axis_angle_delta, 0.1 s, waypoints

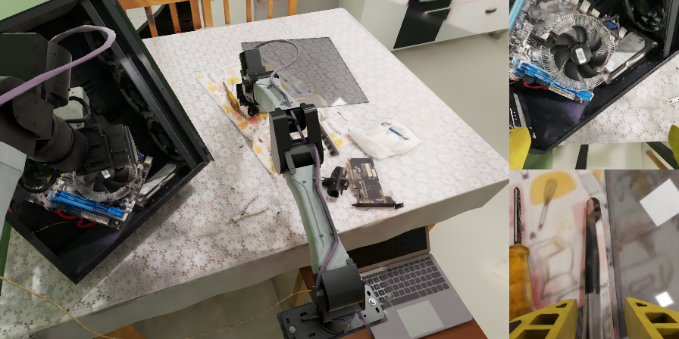R 682 -248 33, 68 -13 -72, -18 -98 1, 32. L 276 145 315, 49 -2 -87, 0 -100 2, 94. Camera -124 -5 719, 59 -18 -78, -30 -95 -1

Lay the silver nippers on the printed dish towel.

right position: 0.1 0.1 0.1; rotation: 0.23 -0.55 0.80 0.4; gripper: 3.1
left position: 0.0 0.0 0.0
